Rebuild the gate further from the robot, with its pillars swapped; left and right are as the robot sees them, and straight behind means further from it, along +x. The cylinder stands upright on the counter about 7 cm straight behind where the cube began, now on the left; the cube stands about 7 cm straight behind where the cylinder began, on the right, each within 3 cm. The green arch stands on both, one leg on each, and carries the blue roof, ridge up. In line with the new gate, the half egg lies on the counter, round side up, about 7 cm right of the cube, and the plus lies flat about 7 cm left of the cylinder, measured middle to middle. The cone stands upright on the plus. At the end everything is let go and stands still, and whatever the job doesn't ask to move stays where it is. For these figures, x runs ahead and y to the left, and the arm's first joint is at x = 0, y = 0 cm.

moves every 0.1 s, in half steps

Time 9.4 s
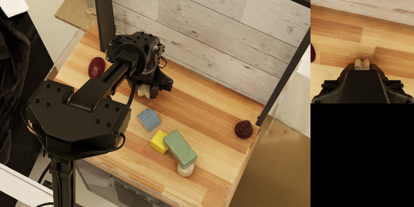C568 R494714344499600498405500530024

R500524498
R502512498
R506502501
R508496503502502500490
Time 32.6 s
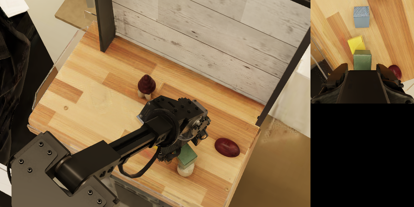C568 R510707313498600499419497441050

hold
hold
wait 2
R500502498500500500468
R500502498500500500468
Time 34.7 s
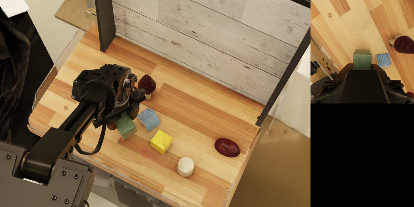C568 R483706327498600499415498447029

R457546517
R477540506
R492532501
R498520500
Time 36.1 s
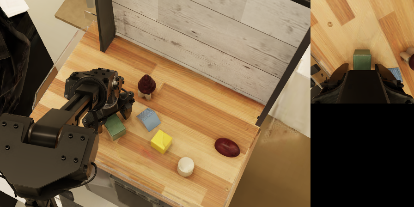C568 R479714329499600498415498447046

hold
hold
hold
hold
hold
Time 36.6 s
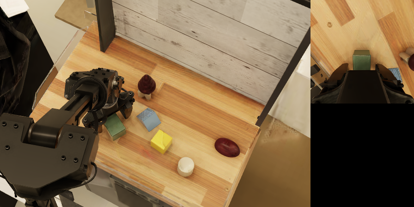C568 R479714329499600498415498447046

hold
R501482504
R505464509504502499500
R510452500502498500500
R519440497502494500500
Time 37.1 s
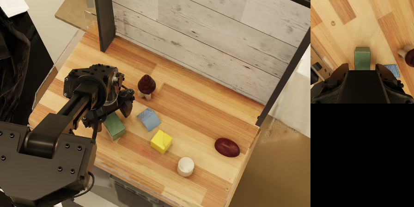C568 R480709328498600497416497446046

R544458481502484498500
R562480468502474500500
R576494460498470500500
R580500459498470500500
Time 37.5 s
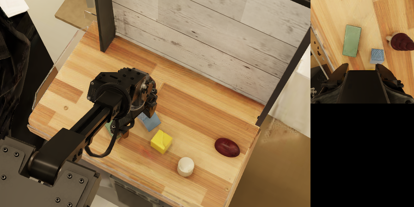C568 R493705324498600499430498428046

R569512465498476502500
R558524469498480502500
R532526479498488502500
R511526486
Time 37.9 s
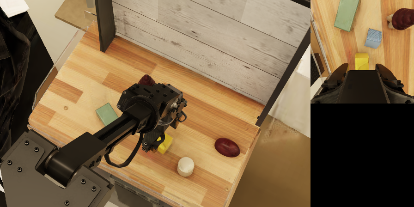C568 R502707320499600499440499420046

R499512496
R497500504500498500500
R499498504
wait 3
R498508498
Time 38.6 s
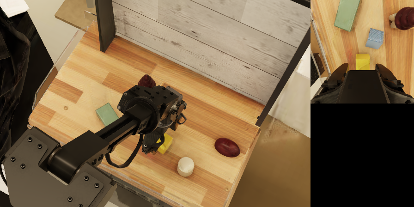C568 R502708320499600499440498420046

R500514498498500502500
R499524496
R497530493
R497528491
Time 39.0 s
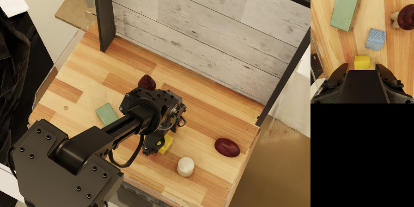C568 R502712320499600499440499420046

R499524494
R498516498
R499510496
R500504500
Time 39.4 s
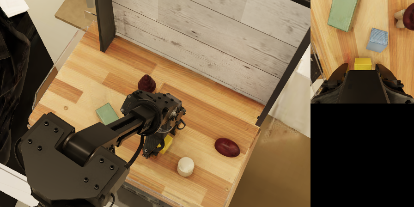C568 R502715319499600499440498420046

R501500504500498500500
hold
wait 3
R498500500500500502471
R498500498500500502471
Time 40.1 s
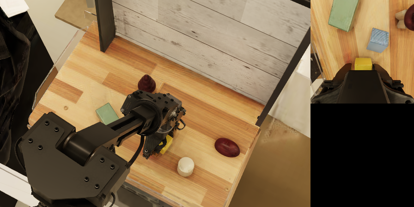C568 R502715319499600498441498419035

R498500500500500500483
R500500502500500500490
R500500502500500500490
R498500500500502500490
R500486502
R503470505502500498490
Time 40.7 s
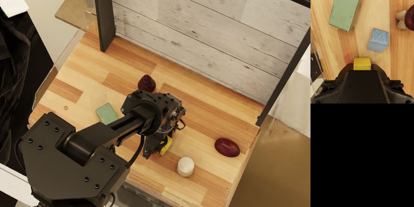C568 R502715319498600497441497419028

R519458509504502499490
R535456512502506498490
R554472519502508498490
R565492523500508500490
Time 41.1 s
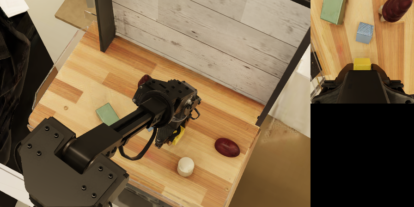C568 R510708323499600500439499421029

R569504522500508500490
R564514519498508502490
R543520511498506502490
R525528506
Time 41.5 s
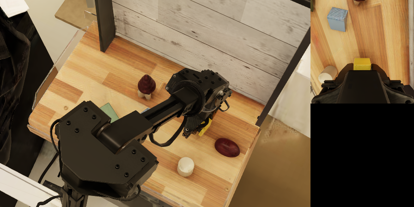C568 R520710327498600499435498424029

R508530499
R501528496
R499518496500502502490
R501512496
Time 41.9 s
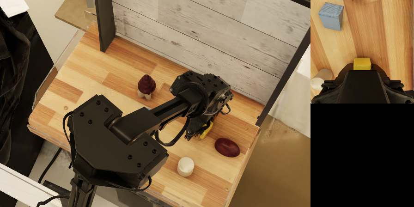C568 R521714327498600499435498424029

R500504500500500500490
R499498504
R499498504
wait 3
R500498500500500498519
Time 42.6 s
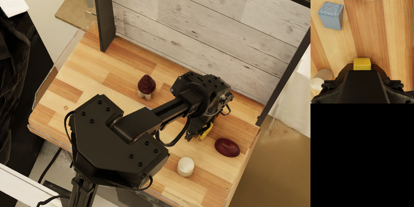C568 R521715327498600498435497424031

R498500500500500500519
R500498500500500500513
hold
hold
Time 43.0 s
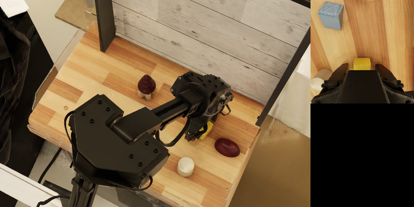C568 R521715327498600499435497424046

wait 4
R501482504502500498500
R503466507
R503454494
R501442484502504498500
R490452464502510498500
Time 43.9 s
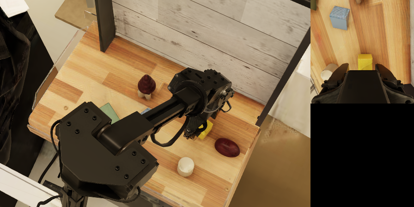C568 R520709326497600498435496424046

R479470444500512500500
R473488433500514500500
R473494431500516498500
R479506444502514498500
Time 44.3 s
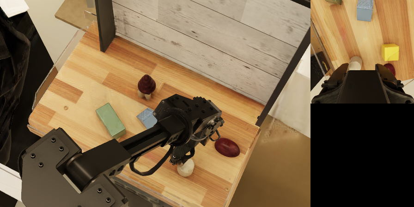C568 R514706311496600497428495430046

R485514457502512498500
R492520474500508500500
R498520489
R502510502
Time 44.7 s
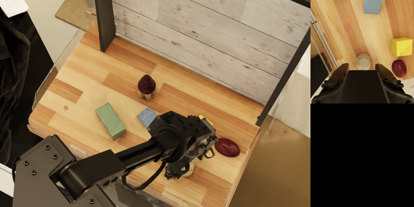C568 R513708307497600498426497433046

R501498506500498498500
R501496506
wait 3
R498508498
R494516497500500502500
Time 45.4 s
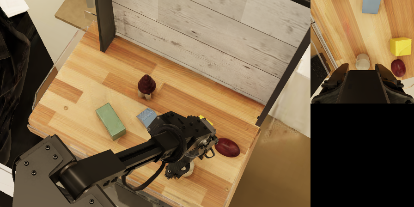C568 R513709308498600499426498433046

R496522499
R494528501
R494526501
R494524501
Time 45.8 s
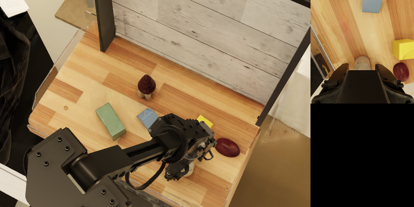C568 R513713308498600499426498433046

R496518499
R496514497
R500506500
R506500501500502500500
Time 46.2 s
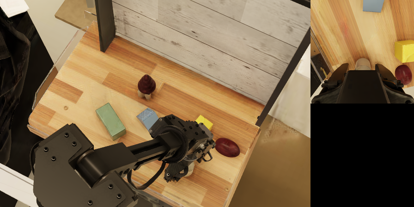C568 R513714308498600499426498433046

R504500501
hold
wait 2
R498502500500500502471
R500502500500500500471
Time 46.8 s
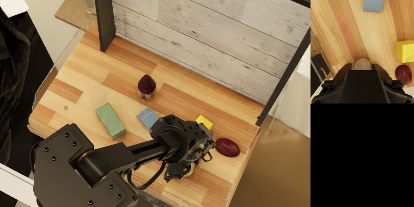C568 R513714308498600499426498433034

R500502500500500500483
R500502500500500500489
R500500500500500500489
R500500500500500500489
R504486503
R505470505502500498490
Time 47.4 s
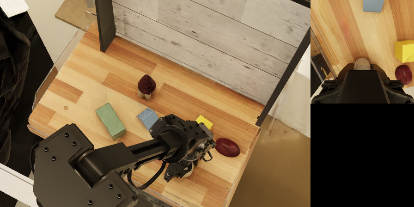C568 R513714307497600498426496433028

R501450520503494496490
R496436536503488496490
R494444560502480498490
R492462574502474500490
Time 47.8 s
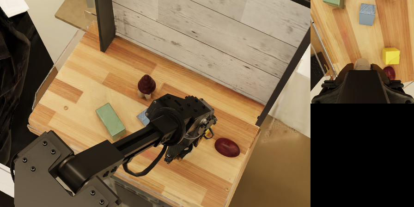C568 R512704316497600499432497427029

R488486583500468498490
R486502587500468498490
R483526576498470502490
R490538563498472502490
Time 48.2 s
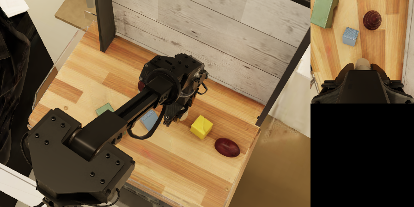C568 R510705332498600499447499415029

R493544539498482502490
R495546519498492502490
R495540505
R496534499
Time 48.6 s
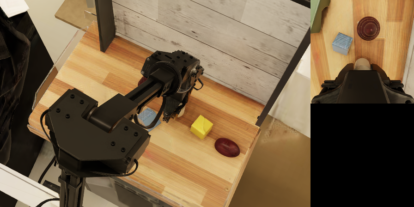C568 R510712336498600498451498413029

R496522497
R497514495
R500504500
R504498501
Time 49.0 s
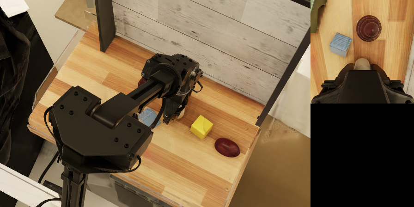C568 R510714336498600499452498413029

R504498501
hold
hold
hold
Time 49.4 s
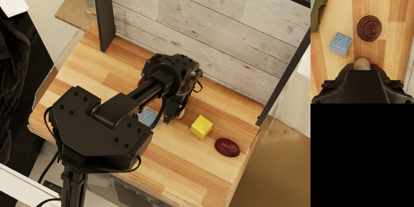C568 R510714336498600499452498412029

R500500500500500500519
R500500500500500500519
R500500500500500500513
hold
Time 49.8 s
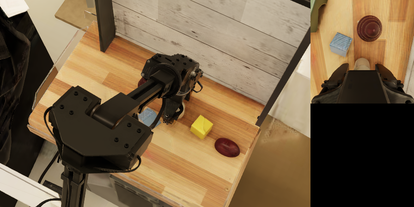C568 R510714336498600499453498412046

hold
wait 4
R502484502
R503466507502500498500
R495448507505502497500
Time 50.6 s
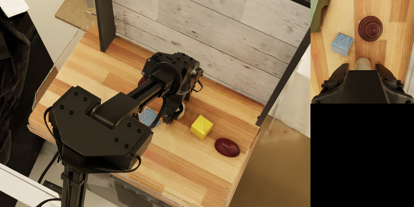C568 R509713335497600497453496412046

R485440504502504498500
R463446494502518498500
R438466486500528500500
R418480480500532500500
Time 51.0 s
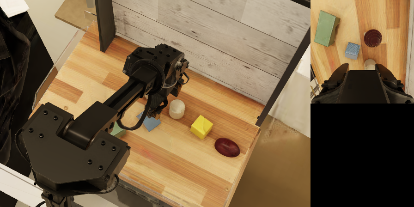C568 R501705334497600497439496421046

R410490479500536498500
R410496483502534498500
R413500486504534499500
R431512489502526498500
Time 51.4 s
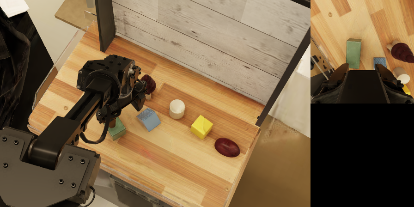C568 R483706329498600496420495441046

R449522491500518498500
R472522495500510500500
R490518496
R502506502502502498500
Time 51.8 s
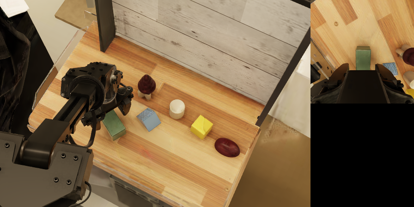C568 R479708328498600498416498446046

R505500505504502499500
R504498503
hold
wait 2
R498508498500502500500
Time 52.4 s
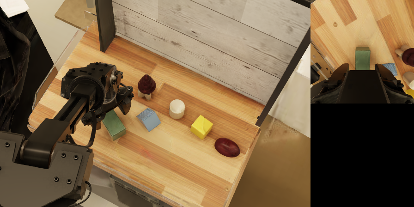C568 R479708329499600499416498446046

R499514496498502500500
R499522494
R501526496
R501524496498502502500
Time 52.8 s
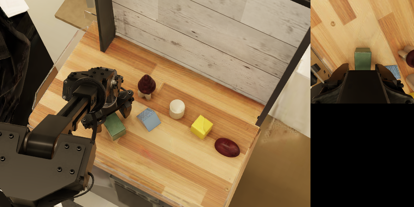C568 R479712328499600499416499446046

R501522496
R501516496
R499510496
R500504502
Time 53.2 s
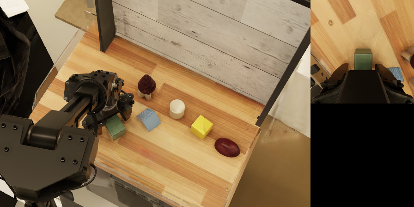C568 R479714328499600498416498446046

R499498506502502500500
R499498506
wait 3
R500500502500500500472
R500500500500500500472
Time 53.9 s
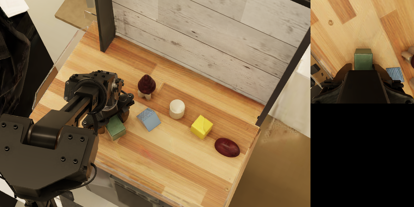C568 R479714328499600498416498446032

R500500500500502500484
R500500500500502500489
R500502500500500500489
R500500500500500500489
R499484504
R501468508502500498490
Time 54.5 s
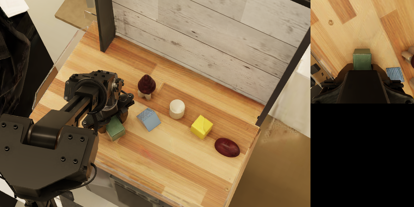C568 R479714328499600497416497446030

R519450507504498499490
R536436506504496499490
R564438507504488499490
R582448506502482498490
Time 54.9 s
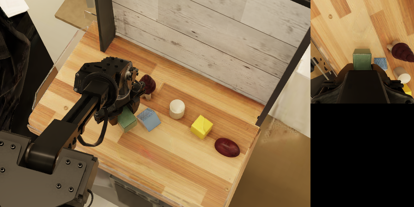C568 R484705329498600497419497441030

R595474504500482498490
R601492503500480500490
R602502499498480500490
R596508498496482501490
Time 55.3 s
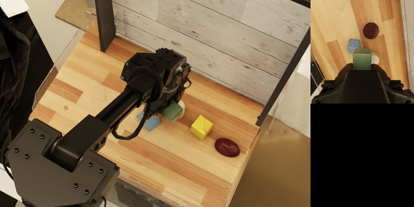C568 R506700331499600500432500427030

R575512498498486502490
R559516498498490500490
R531518495496494501490
R509516495
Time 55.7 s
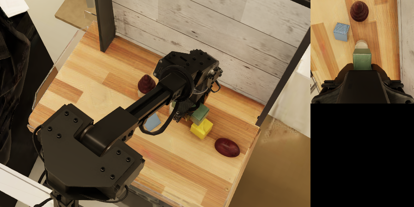C568 R515703331498600499437498423030

R498508498
R496502499500496500490
hold
hold
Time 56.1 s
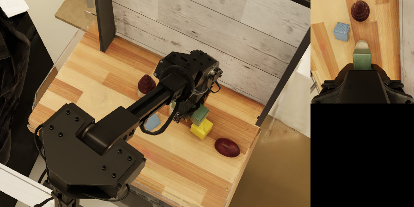C568 R515703331498600499437498422030

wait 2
R505500497500502500490
R508498491
R503508492498502500490
R501520492498502502490
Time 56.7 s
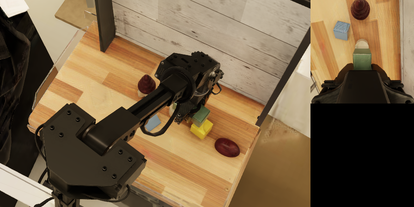C568 R516704331498600499437498422030

R499522494
R499522494
R499514496
R501510496
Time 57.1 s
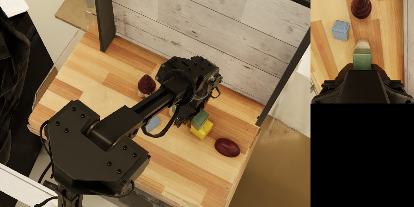C568 R516707330498600499437498422030

R500502502
R499498506500500498490
hold
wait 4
R502500498500500500519
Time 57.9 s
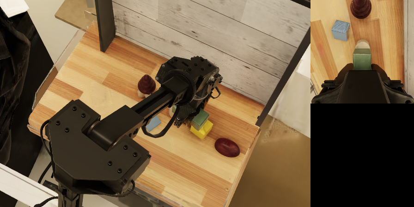C568 R516707331498600499437498422030

R500500500500500500519
R500500500500500500513
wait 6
R502486502
R503470505502500498500
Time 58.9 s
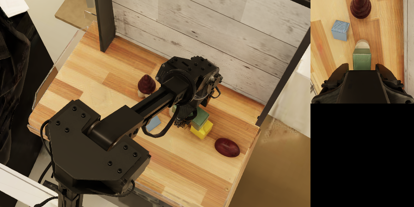C568 R516707331498600499437498422047

R497458506
R489450504
R467460503500508500500
R447476499498514500500
